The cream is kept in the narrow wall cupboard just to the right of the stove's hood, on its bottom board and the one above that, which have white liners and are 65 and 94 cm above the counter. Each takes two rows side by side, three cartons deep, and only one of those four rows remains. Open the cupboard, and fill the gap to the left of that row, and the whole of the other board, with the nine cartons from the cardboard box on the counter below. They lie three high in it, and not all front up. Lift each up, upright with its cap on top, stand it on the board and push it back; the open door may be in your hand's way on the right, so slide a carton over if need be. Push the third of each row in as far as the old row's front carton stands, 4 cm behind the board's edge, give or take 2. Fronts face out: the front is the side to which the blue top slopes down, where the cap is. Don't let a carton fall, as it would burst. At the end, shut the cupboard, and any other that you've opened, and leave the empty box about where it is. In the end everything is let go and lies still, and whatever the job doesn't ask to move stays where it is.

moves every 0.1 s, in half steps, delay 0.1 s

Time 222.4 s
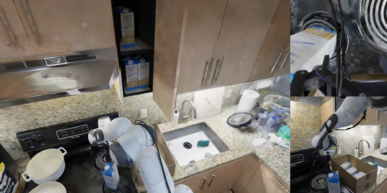C535 R435767425515593467504533594086e485642365

R464488491505494443500
R465486487507494442500
R466484482509494442500
R469482478509494443500
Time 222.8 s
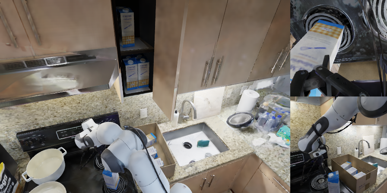C535 R431764421541586469511529595086e475650363

R470482475511494443500
R473482470514494444500
R474482466515494444500
R474482459518496445500
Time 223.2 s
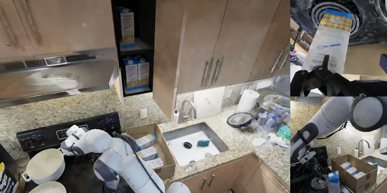C535 R428759413564572474516521597086e465661360

R473482456520498447500
R474486453522502452500
R476488451523502456500
R482496472519502470500e466598481
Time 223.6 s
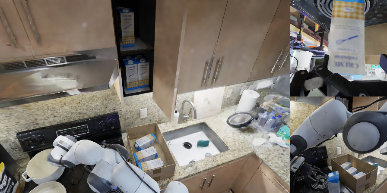C535 R425755403581555479520507598086e457673356

R488502493512500482500e479574491
R493506506504500493500
R495506505
R497506505
